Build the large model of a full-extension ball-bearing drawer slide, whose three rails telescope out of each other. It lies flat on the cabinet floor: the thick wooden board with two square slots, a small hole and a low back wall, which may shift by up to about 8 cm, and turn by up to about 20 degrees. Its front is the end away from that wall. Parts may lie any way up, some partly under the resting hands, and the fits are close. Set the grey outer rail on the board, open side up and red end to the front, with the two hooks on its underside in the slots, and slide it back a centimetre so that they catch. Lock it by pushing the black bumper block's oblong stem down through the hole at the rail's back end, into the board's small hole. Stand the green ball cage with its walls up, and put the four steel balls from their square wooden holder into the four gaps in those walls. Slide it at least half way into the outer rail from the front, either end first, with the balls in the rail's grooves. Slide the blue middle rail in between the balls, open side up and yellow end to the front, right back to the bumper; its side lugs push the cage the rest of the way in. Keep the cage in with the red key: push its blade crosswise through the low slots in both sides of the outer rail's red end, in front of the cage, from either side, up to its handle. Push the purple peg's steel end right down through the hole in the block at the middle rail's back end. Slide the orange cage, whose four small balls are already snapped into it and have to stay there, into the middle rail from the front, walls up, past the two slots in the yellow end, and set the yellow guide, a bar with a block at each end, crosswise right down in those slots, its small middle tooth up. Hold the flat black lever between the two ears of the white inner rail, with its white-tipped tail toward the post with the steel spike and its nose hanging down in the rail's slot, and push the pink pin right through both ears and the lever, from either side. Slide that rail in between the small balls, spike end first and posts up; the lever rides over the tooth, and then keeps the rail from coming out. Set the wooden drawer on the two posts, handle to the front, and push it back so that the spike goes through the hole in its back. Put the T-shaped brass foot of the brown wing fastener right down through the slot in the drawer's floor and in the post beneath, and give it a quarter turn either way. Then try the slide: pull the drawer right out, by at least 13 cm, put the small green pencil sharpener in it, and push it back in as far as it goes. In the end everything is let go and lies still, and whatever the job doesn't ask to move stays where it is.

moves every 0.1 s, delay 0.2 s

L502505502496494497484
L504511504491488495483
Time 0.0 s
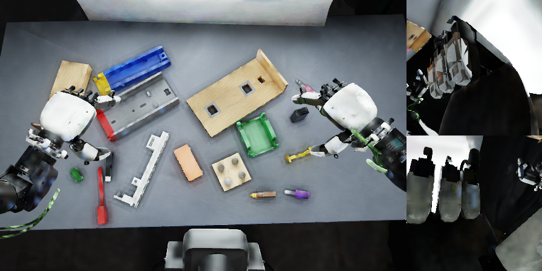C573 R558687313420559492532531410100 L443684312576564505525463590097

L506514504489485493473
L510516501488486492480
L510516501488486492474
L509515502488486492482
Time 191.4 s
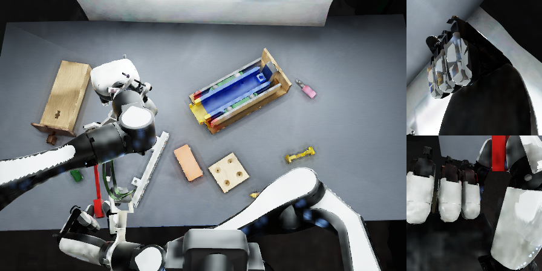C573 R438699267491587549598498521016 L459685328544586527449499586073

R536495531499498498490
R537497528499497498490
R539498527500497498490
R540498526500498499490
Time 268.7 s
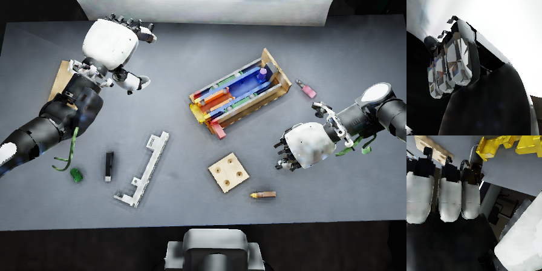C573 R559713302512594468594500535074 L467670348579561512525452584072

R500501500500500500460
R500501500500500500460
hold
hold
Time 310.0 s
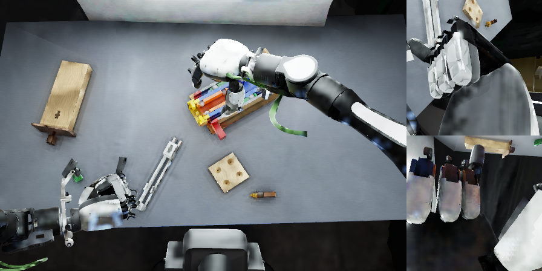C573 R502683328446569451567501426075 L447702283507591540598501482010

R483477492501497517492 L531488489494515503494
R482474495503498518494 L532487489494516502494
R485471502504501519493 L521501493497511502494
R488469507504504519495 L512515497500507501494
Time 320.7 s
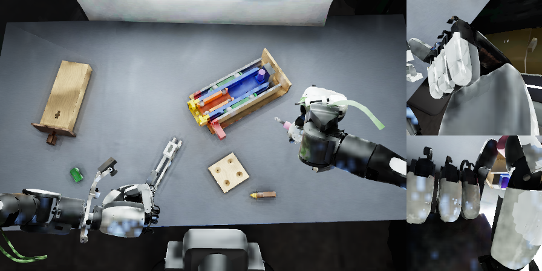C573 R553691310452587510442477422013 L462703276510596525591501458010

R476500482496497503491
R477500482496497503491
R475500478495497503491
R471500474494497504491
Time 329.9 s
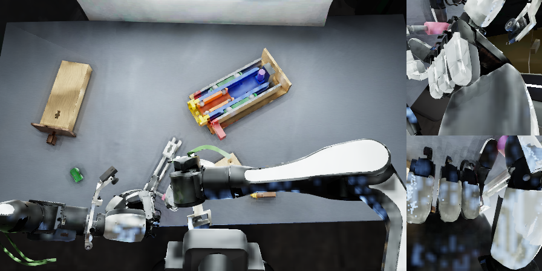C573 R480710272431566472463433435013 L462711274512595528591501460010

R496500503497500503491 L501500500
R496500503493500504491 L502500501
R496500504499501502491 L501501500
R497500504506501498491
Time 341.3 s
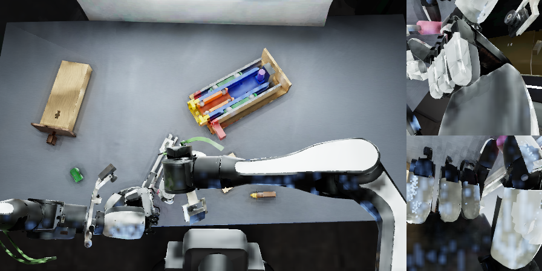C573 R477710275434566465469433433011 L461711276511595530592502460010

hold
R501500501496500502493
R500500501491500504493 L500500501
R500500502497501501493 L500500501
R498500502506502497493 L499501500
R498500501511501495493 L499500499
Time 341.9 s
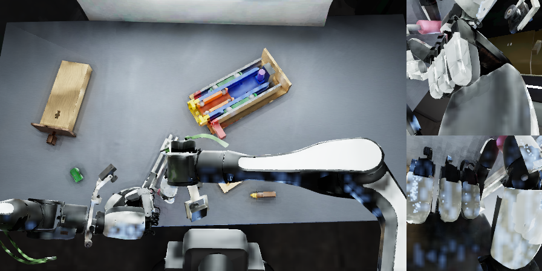C573 R477710275432562461471428437011 L461711276511595530592501460010

R497499501512499495493 L499499499
R496499501503499499493 L499499499
R496500501495499503493 L500498500
R495500503490500505493 L500499501
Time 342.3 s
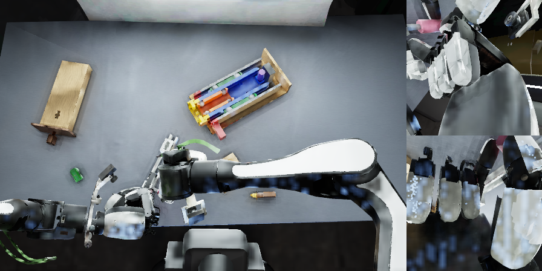C573 R477710276436570468466437430011 L461711276511595530592502460010

R494500503488501506493 L500500502
R493499503497502503493 L500500501
R492499503507502500493 L500501500
R491499502512500497493 L499500499
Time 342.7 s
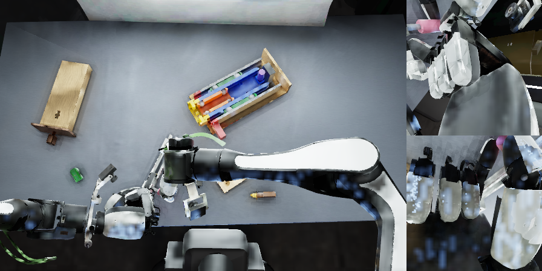C573 R477710276434564460469429437011 L461711276511595530592502460010

R490498502513499497493 L499499498
R489498500503499501494 L500499499
R489498499494498505495 L501499500
R490498500494499505496
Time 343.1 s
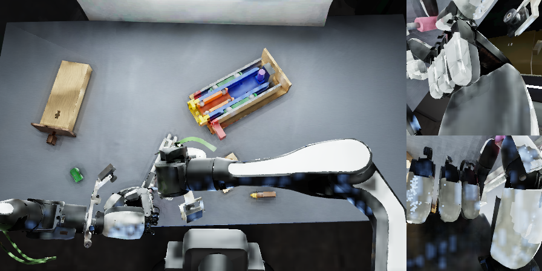C573 R477710277437571469465438430009 L461711276511595530592502460010

R490498500497501504496
R490497500499500504496
R490497500500500504496
R490497500500500503496
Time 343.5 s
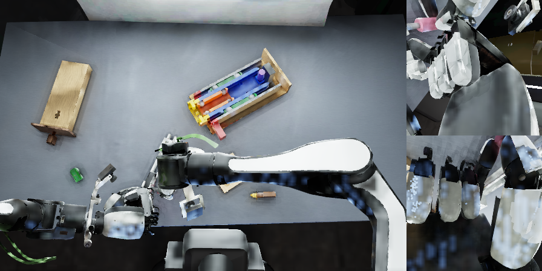C573 R476710277436569465466434433008 L461711276511595530592502461010

R490497500500500503496
R490497500500500504496
R490498499500500504496
R490497500501500503496
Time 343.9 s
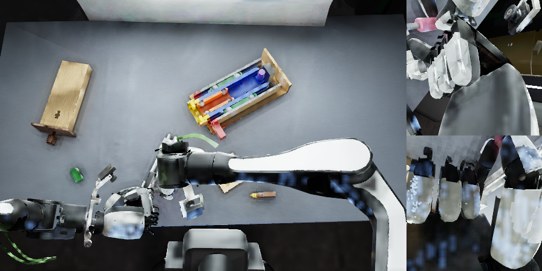C573 R476710277436568465466434433008 L461711276511595530592502461010

R490497500501500504496
R490497500500500504496
R491497499500500503496
R491497500500500503496
R494498500
R497499499500500501496
R499500499
hold
R498500497500500500518
R499500495500500500518
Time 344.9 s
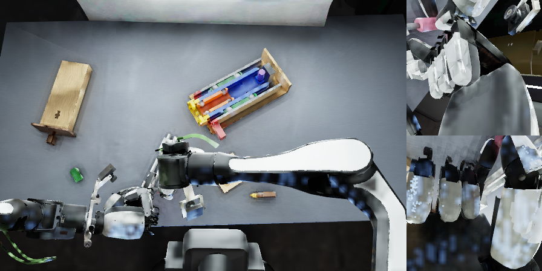C573 R476710277436568465466434433008 L461711276511595530592502460010

R498500495504499505512
R504502492507498506508 L496499506
R510505491509498507507 L491499511502498502495
R514507492509498506506 L492500510502498502495
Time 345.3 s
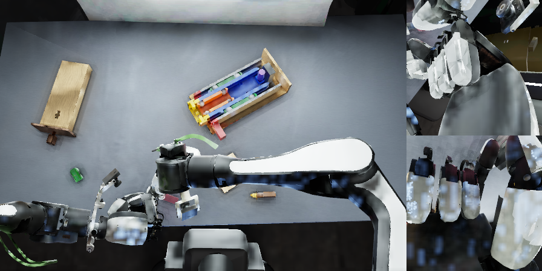C573 R472708278429564470471435429014 L464711272514595527591499458010

R514506493504498501506 L494499507
R513506495500499497505 L496499506
R511506498499500496505 L497500504
R511506498500501496505 L498500502
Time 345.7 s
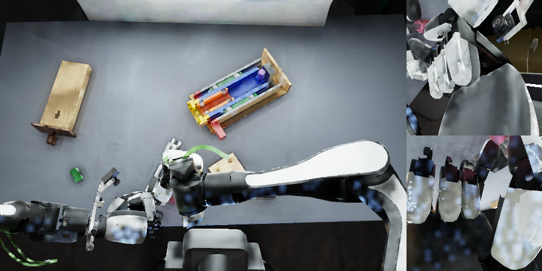C573 R472708276423559474480440423015 L463711273513595528591499459010

R511506498499501496505
R511506498499500496505
R508505499499501497505
R505503498499501498505
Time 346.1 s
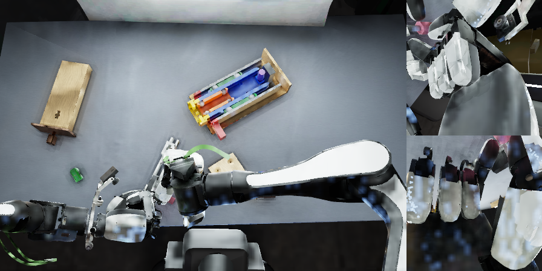C573 R473709277424559475480441422016 L462711274512595528591500459010

R502502498500500499505
hold
hold
hold
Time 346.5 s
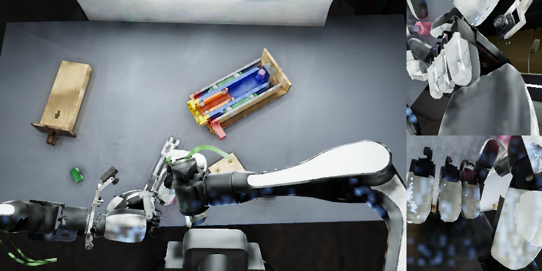C573 R474710276425561475478441423016 L462711274512595528591500459010

hold
R500501499
R501501498
R501502497
R501501498
R501501499500500500481
R500500500500500500481
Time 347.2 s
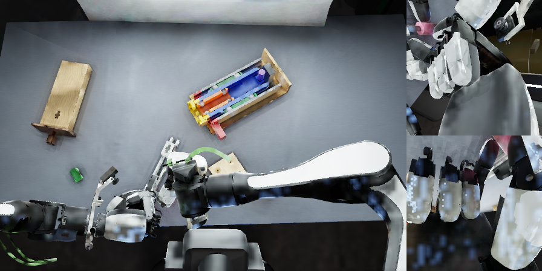C573 R475710275425561474478440423016 L462711274512595528591500459010

R500500501500500500491
hold
hold
hold
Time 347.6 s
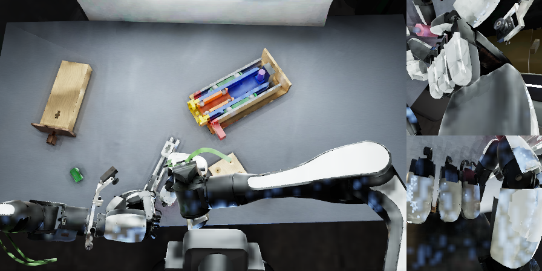C573 R475710275425561474478440423000 L462711274512595528591500459010

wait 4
R502498501
R503496502
R509497500501505502500
R513499496503509505500
R517502492503509504500
R517503493502507503500
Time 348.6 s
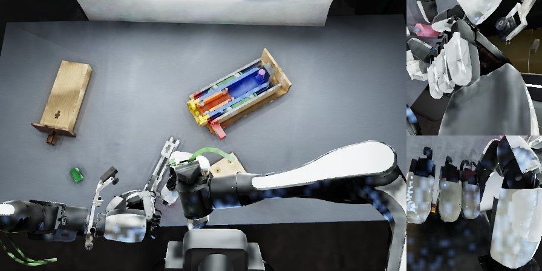C573 R476709275422559479476440423000 L462711274512595528591500459010

R513502495502506502500
R509503496502505502500
R506505495502505502500
R504504496502503501500
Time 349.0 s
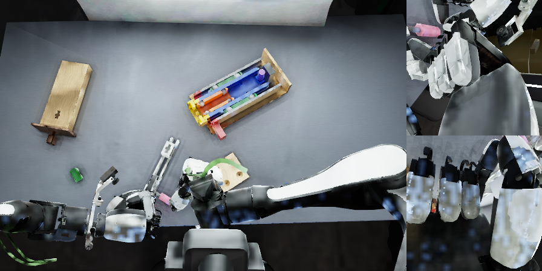C573 R480710273417555489471441425000 L462711274512595528591500459010

R503505496502503501500
R502505495502504502500
R502505494501503501500
R501502496
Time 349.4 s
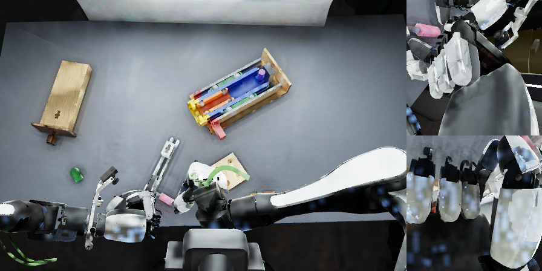C573 R482711272415553497467443425000 L462711274512595528591500459010

hold
hold
hold
hold
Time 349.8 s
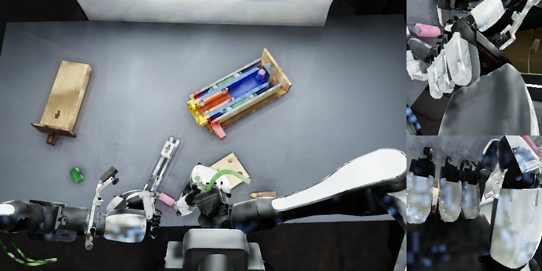C573 R483713271415553499466443426000 L462711274512595528591500459010

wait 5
R500500495
R500500490
R496501487
R494503487
R492502493
R492501498
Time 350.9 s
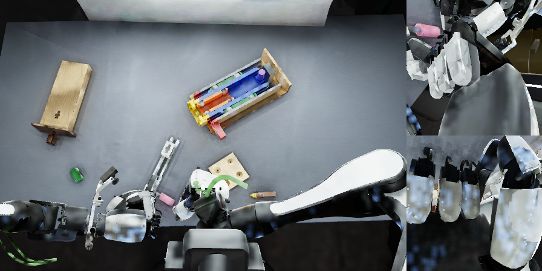C573 R482712268415553499466443425000 L462711274512595528591500459010

R493500501
R493500504
R494500503
R495500502
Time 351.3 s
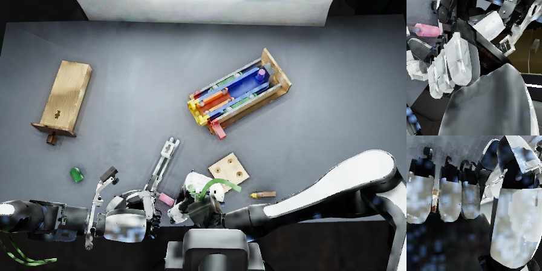C573 R479713267415552498467443425000 L462711274512595528591500459010

R495500502
R494499503
R495497503
R496495503
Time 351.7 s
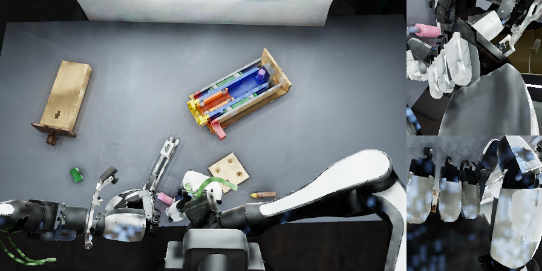C573 R478713268415553499466443425000 L462711275512595528591501460010

R496494503
R496493504
R496493505
R496492506
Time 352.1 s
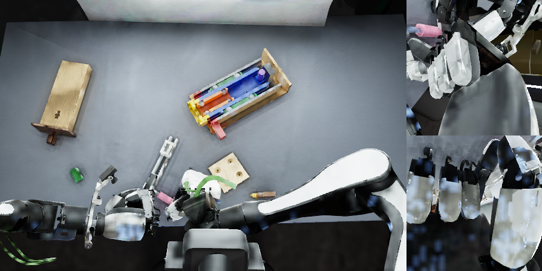C573 R478712268416554498465443426000 L461711275511595529592501460010

R496492505
R495492505
R495494505
R496495504
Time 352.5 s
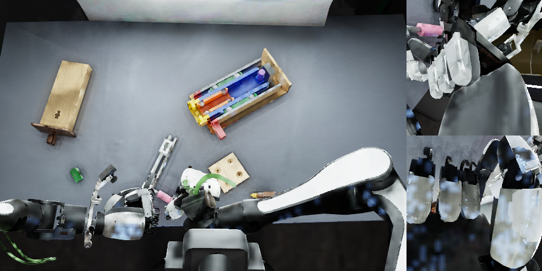C573 R478711269416555498465443426000 L461711276511595529592502460010

R496496503
R496496503
R496496503
R496496503
R496497502
R496497501
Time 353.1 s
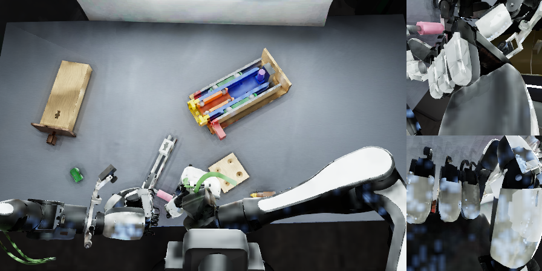C573 R478710270416555499464443426000 L461711276511595529592502460010

R496498501
R496498501
R497498500
R497499499
R498499499
R498499500
R498499500
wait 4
R500499499 L501500499498501500495
R501499499 L501501499496501501495
L501500499496501502495
R501499501 L501501499496501502495
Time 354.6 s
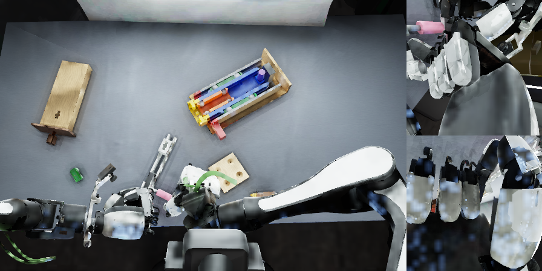C573 R477710270416554499465443426000 L461711276511595528592501460010

R501499502 L501501499496500502495
R500499502 L501501499497500502495
R498499502
R498499502 L501501499498500501495
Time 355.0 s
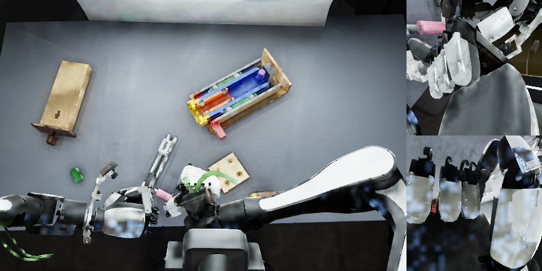C573 R477709270416554498465443426000 L461711276509597523591501460010

R497500502 L501501499
R496500502 L501501498500500500495
R495500502 L502501498
R495500501 L502501497
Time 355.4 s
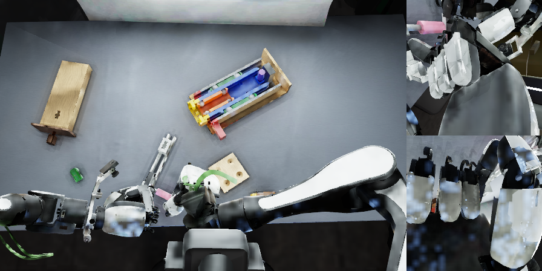C573 R477709270416554499465443426000 L460711276507597522591502460010

R497500500 L503501497
R497499500 L503501497
R497499500 L503501497
R497499500 L503501496
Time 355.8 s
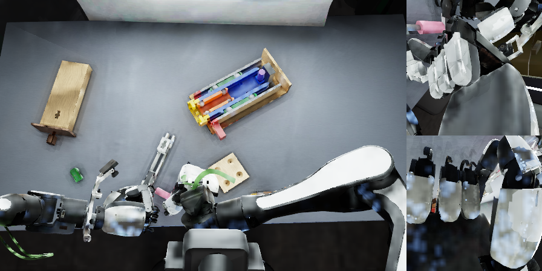C573 R477709271416554499464443426000 L460711277507597523592503460010

R497499500 L503501496
R497499500 L503501497
R497499500 L503500497
R498499500 L503501497
L502501497
L502500497
L502500497
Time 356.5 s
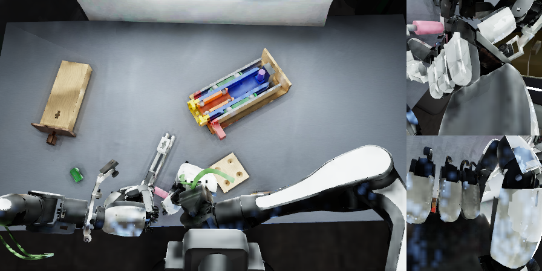C573 R475709271416553499465443426000 L460711276507597523592503460010

L502500498
L502500498
L502500498
L502500498
L502501498
L501501498
L501500497
R499500500 L502500498
R498500501 L503500498
R498500501 L503500498
R497500502 L503500497
R496499502 L503500496
R496499502 L504500496
R495498502 L504501496
